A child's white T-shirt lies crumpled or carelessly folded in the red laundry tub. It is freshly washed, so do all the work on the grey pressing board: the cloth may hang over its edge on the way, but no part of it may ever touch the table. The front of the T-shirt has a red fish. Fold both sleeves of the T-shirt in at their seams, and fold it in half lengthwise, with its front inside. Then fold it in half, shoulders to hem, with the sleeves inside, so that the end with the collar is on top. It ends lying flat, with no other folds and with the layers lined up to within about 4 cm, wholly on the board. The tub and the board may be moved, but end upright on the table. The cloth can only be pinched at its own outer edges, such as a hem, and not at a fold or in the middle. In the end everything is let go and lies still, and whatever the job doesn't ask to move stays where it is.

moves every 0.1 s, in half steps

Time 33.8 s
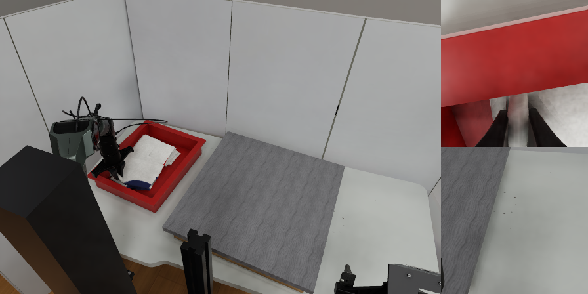C543 R577659323524552582596499472100 L406719442501600498561501579011

L506388500505498515490
L508368504511500520490
L511360513518502523490
L514360518524502528490
L521362520528504529490
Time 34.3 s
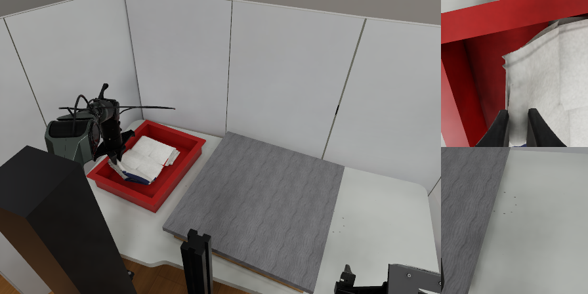C543 R577659323524552582596499472100 L409699442490599504562503578011

L528362520531506530490
L533364518535506529490
L535362518536504526490
L536362513539504523490
L534360508540504520490
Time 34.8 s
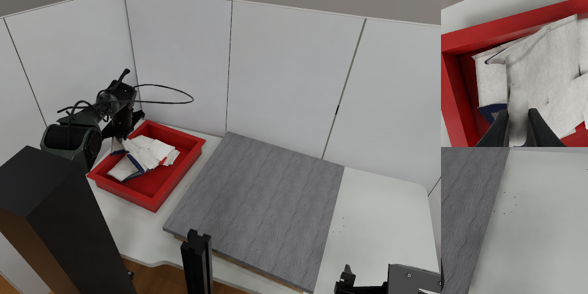C543 R577659323524552582596499472100 L418674446473592527567498574011

L523354499542502513490
L511350490542500507490
L501346477539504502490
L497342465535512499490
L498352456527526499490
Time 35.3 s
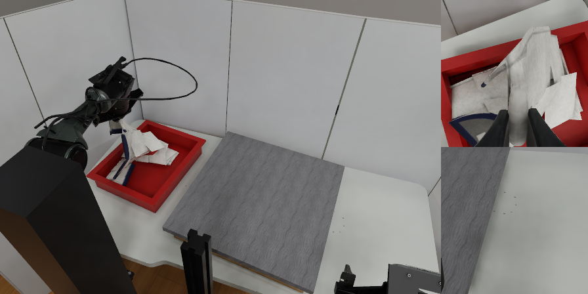C543 R577659323524552582596499472100 L421648442472583549572484568011

L505364452522538503490
L510388453516544505490
L509404457513544506490
L510418461511546509490
L513424464511546509490
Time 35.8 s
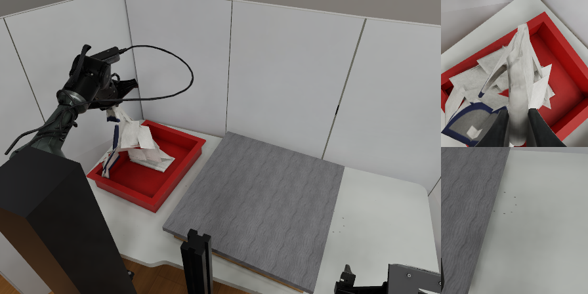C543 R577659323524552582596499472100 L423632434488579560589483541011

L515430468514546510490
L515432470514546510490
L516434472516546511490
L518434473517546513490
L519434475519546513490
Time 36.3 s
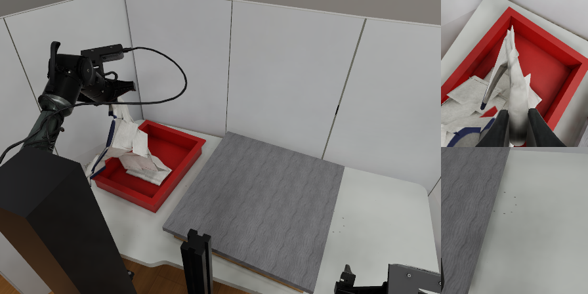C543 R577659323524552582596499472100 L427625429503577564599489509011

L520434477521546514490
L520434479523544513490
L523434480526544515490
L523432480528544514490
L523430482530544515490
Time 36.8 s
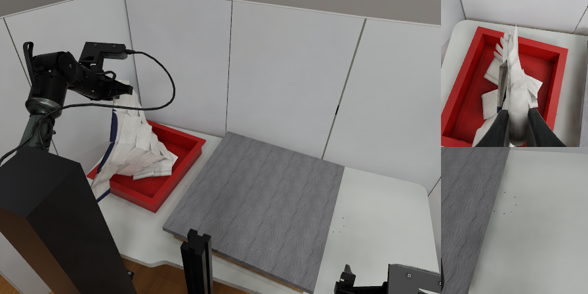C543 R577659323524552582596499472100 L431618426518571568597498477011

L522428482532542515490
L522428482533540517490
L522426482535538518490
L522426482537538517490
L520424483539536517490
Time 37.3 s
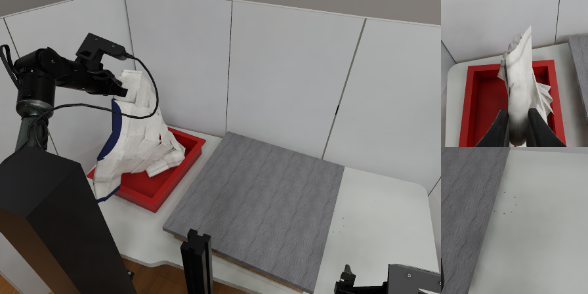C543 R577659323524552582596499472100 L434611425529562573588512454011

L520424483542534518490
L519422481542532520490
L517420482544530519490
L515418482544528519490
L515418482544526519490
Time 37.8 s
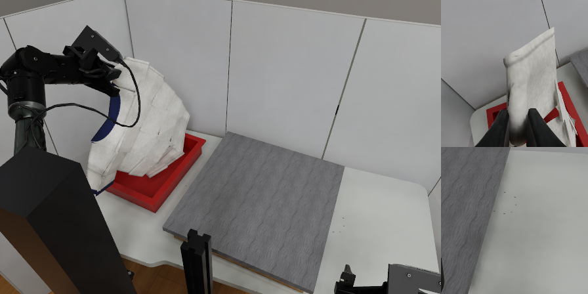C543 R577659323524552582596499472100 L436600425541547578572537441011

L515418480547524520490
L514418479549524522490
L514418479549522522490
L514418479549520522490
L511418477549516522490
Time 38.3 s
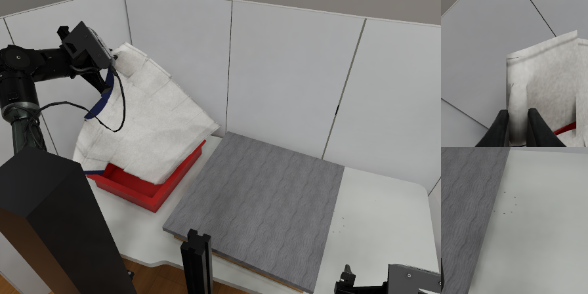C543 R577659323524552582596499472100 L436591424547532582558560444011

L509416476550514524490
L508414474551512525490
L506414473552510525490
L508434474537508517490
L513454477522506510490
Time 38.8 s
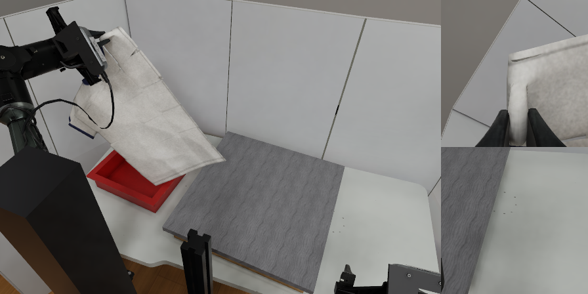C543 R577659323524552582596499472100 L435579423550514586543582462011

L516468478512504504490
L515474480509502501490
L515476480507502502490
L513476481507502502490
L511480484506502500490
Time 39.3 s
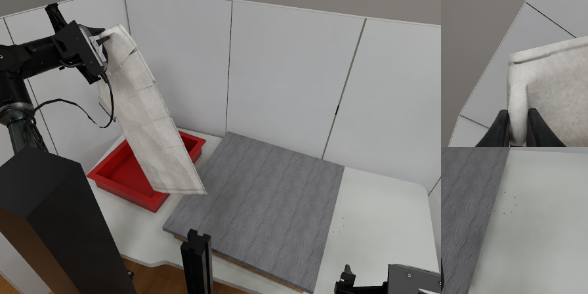C543 R577659323524552582596499472100 L435577422550513586541583464011

L509486489
L504494494
hold
hold
hold
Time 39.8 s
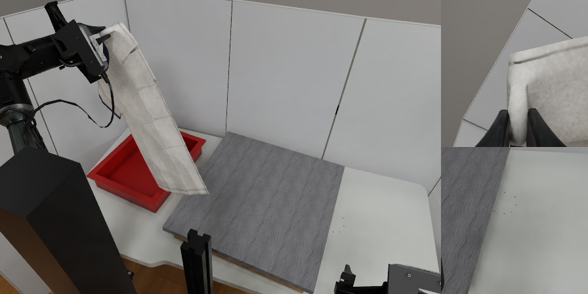C543 R577659323524552582596499472100 L436575420551511585541584465011

hold
hold
hold
hold
hold
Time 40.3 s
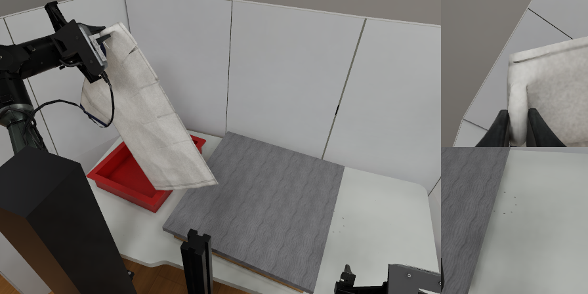C543 R577659323524552582596499472100 L436575420551511586541584465011

hold
hold
hold
hold
hold
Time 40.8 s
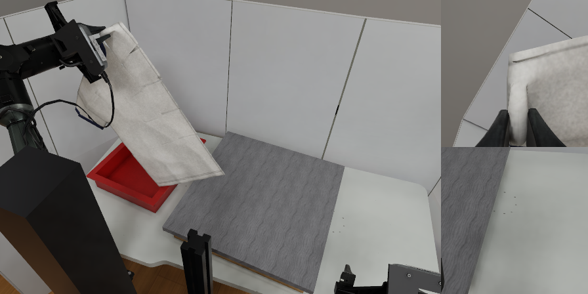C543 R577659323524552582596499472100 L436575420551511586541584465011

hold
hold
hold
hold
hold
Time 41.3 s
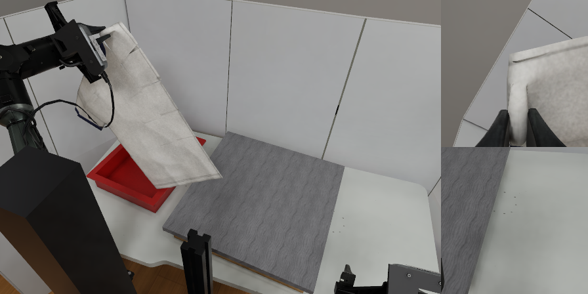C543 R577659323524552582596499472100 L436575420551511586541584465011

hold
hold
hold
hold
hold
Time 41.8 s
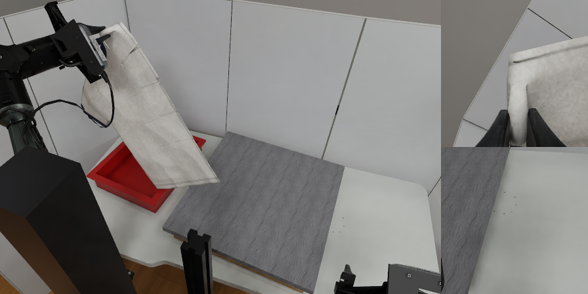C543 R577659323524552582596499472100 L436575420551511586541584465011

hold
hold
hold
hold
hold
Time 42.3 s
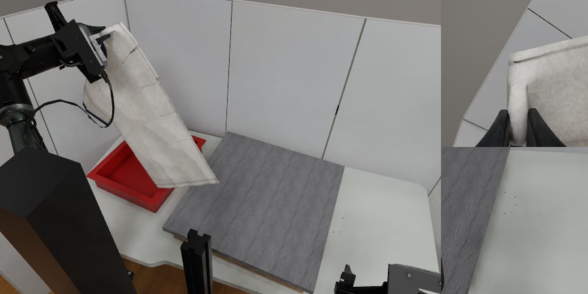C543 R577659323524552582596499472100 L436575420551511586541584465011

hold
hold
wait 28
L527490491503508509491
L555480482506516519491
L557478481509518520491
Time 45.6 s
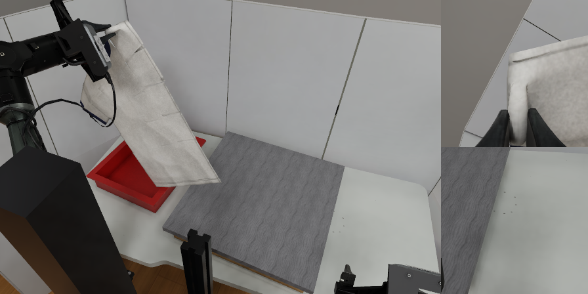C543 R577659323524552582596499472100 L442573418555511583535587465010

L563484479507520521491
L567492480506524523491
L558498485504520520491
L561508486502522520491
L568516488501524521491
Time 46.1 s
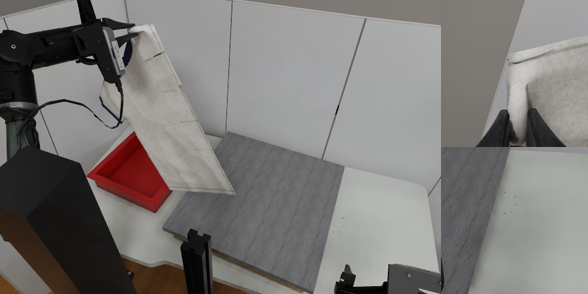C543 R577659323524552582596499472100 L456570411567515573517592466010

L559516493500522519491
L558520491499522517491
L564526489497524518491
L562528490497522518491
L562532490497522518491
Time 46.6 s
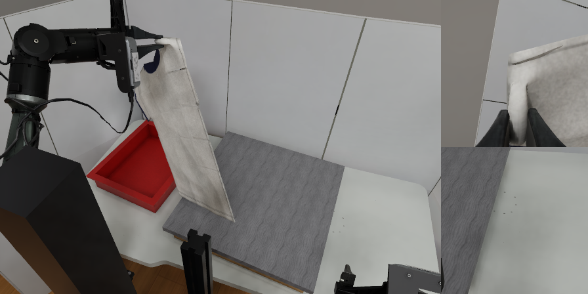C543 R577659323524552582596499472100 L470575407577524559499593463010

L566538489497522518491
L565536485499522517491
L571530498501516510491
L576524515504510501491
L580520524505506496491
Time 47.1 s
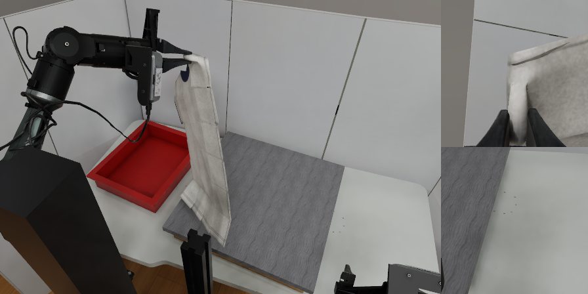C543 R577659323524552582596499472100 L485581402584530546487592464010

L581520536506498487491
L582520545509492482491
L583516548511488477491
L583518542513488477491
L585520533516486478491
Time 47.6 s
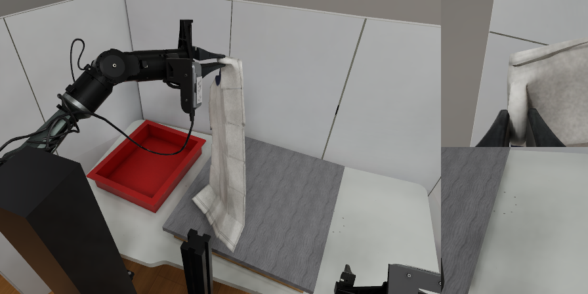C543 R577659323524552582596499472100 L502585408586517549500595468010

L582524526516486478491
L578530512515492487491
L574536501514498498491
L573540491514502504491
L573544497508502510491
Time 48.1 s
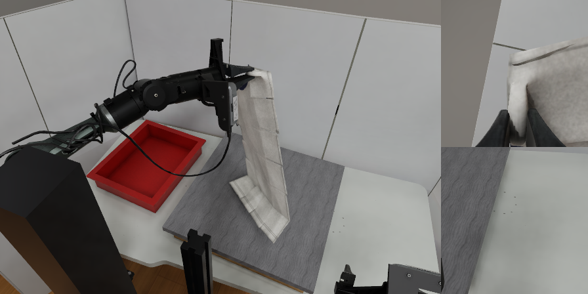C543 R577659323524552582596499472100 L518593407586510551505596473010

L575548505502500514491
L573550512499500517491
L569542524497494516491
L566538535494488515491
L564536540494484513491
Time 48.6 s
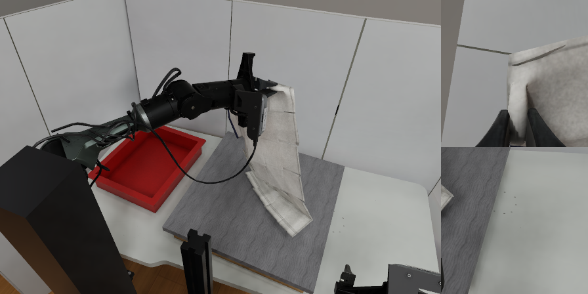C543 R577659323524552582596499472100 L532605412582522553495595468010

L559538550495478510491
L555538558496476508491
L550536562498474507491
L545538561500474506491
L544542557502474506491
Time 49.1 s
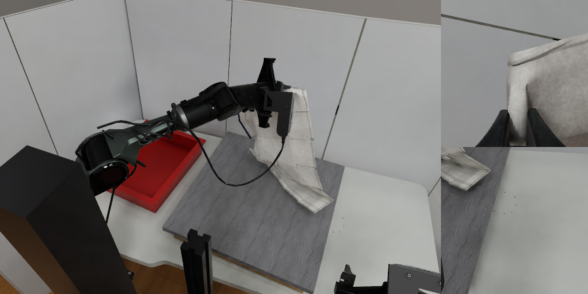C543 R577659323524552582596499472100 L542614423571530564496592462010

L543544555502476506491
L539548555504476505491
L536550553504476505491
L531546549504478505491
L523530532506484504491
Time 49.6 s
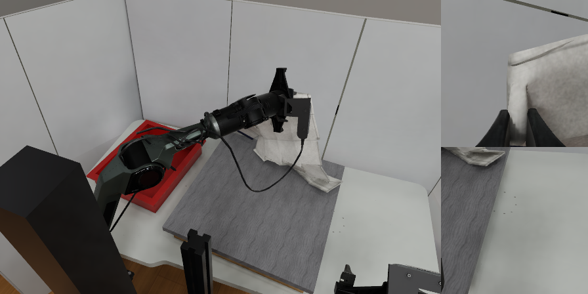C543 R577659323524552582596499472100 L550627436556533576500591460010

L516526524506488504491
L513522519505490503491
L512522517505492503491
L511520515504492505491
L511516513504494505491
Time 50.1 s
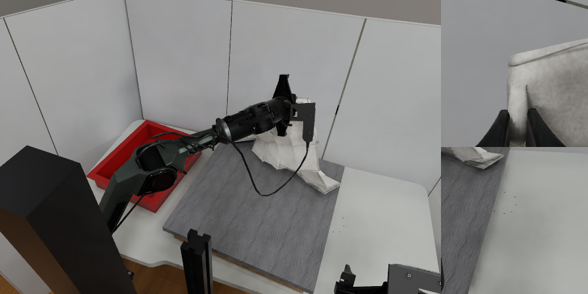C543 R577659323524552582596499472100 L552633440551534579502591459010

L509510510506494504491
L509508508506496504491
L508508506506496504491
L506508506506496504491
L506506506505496503491
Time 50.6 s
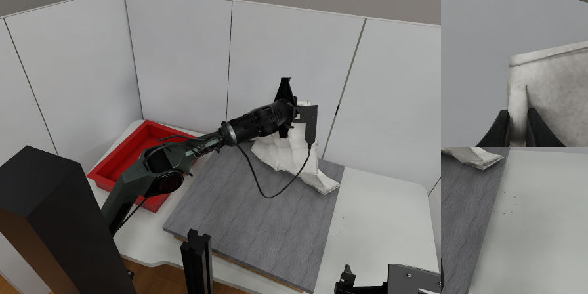C543 R577659323524552582596499472100 L553637442547536581502591458010

L506502504505498503491
L504496501505500503491
L504494499505500503491
L502494499507500502491
L502494499508500504491
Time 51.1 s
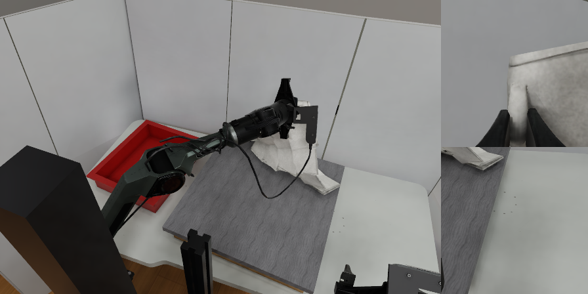C543 R577659323524552582596499472100 L553638442547535581503591459010

L504494499506500504491
L504498499
hold
hold
hold
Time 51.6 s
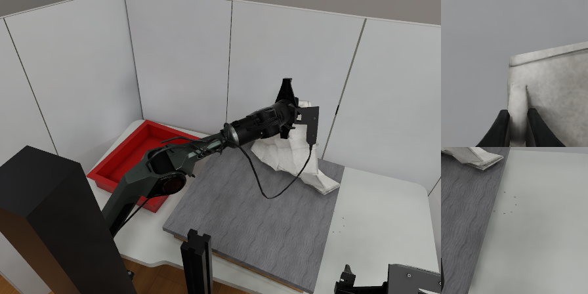C543 R577659323524552582596499472100 L554637442546535582501592460010

hold
hold
R502488514499506515494 L496496501505496503491
R506478525497514528494 L492492501511492507491
R509468539496520539492 L487490500513488508491
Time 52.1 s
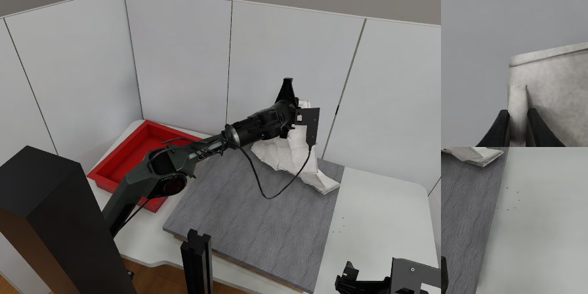C543 R577658324523555580595505470094 L553637442544533583499593463010

R511462547499524540495 L487488500513488508491
R514464554499526540493 L485484501515486506491
R516468560499526540495 L485482501515486506491
R515474565496526539492 L485480501516486505491
R516476568495528537494 L485478499516486505491
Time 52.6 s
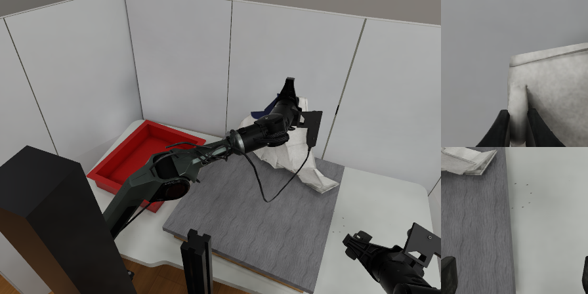C543 R578653335518567572581531451081 L551633442534525590495597475010

R517482572495530535492 L484476497516486503491
R517488577495530537494 L484474497516486503491
R514494580495530537492 L484472495517486501491
R513500584493532536495 L484472495517486501491
R514508586492534534493 L485470492517486501491
